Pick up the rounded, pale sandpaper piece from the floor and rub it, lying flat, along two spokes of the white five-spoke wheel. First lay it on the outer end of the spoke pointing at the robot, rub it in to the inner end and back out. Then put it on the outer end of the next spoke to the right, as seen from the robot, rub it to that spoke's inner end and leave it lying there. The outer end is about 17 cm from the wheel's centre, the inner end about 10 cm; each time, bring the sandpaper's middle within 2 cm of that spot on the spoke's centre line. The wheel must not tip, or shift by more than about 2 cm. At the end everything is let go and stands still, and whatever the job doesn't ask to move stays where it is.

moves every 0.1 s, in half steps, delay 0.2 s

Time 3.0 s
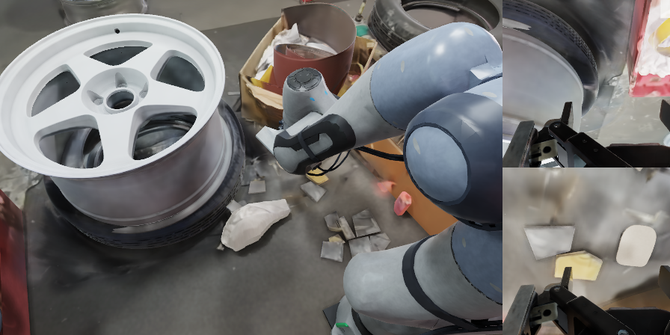C557 R539700385509599511438497578088e568558297 L390623298481588544407498464088e461581166

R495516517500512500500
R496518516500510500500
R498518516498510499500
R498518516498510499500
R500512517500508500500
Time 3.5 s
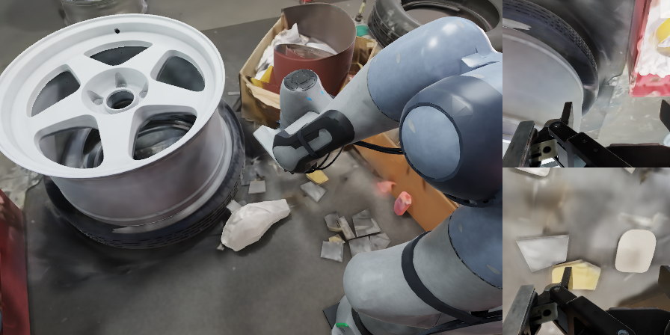C557 R538703386508599509443497582088e569559303 L390623298481588544407498464088e461581166

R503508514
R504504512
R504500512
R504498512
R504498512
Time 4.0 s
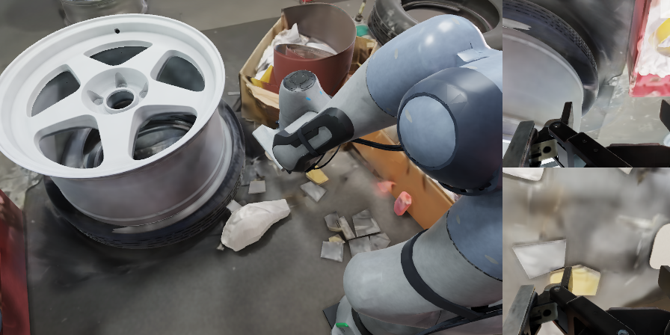C557 R537705386508599508445498583088e570560305 L390623298481588544407498464088e461581166

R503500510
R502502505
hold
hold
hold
